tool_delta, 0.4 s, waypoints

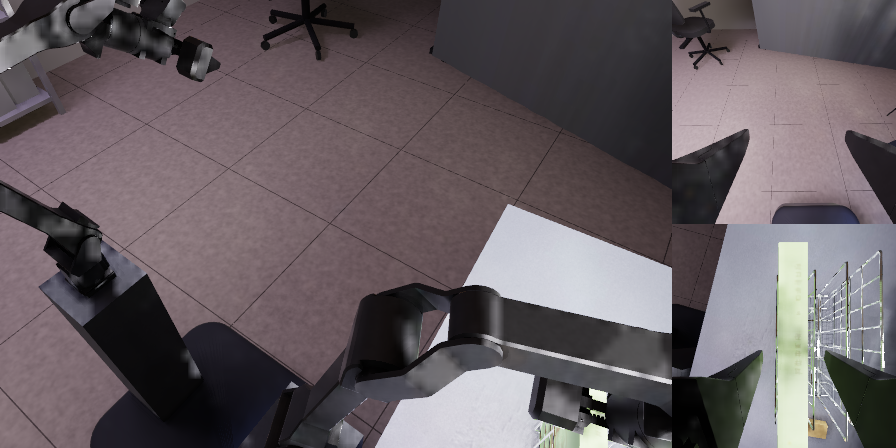R 303 539 180, 11 93 35, 94 1 -33, 58. L -251 425 776, 47 61 64, 80 0 -60, 86. Camera 721, 0 75 66, 100 0 0

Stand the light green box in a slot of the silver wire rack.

R507498468495502500502 L500500500
